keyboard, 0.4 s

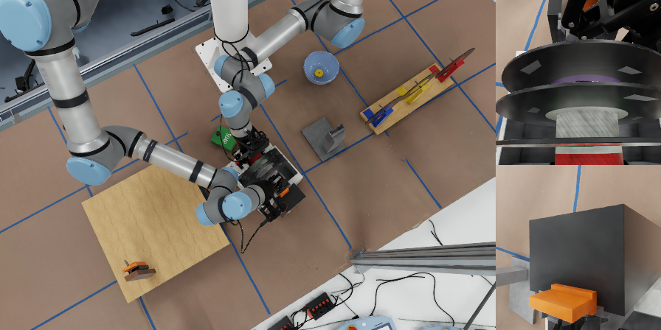R 102 1304 274, 42 83 37, -65 56 -52, 50. L 24 1309 370, 27 91 -33, -77 0 -63, 61. Camera 1445, 0 97 26, 100 0 0

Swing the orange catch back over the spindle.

L> d1 f1 z15
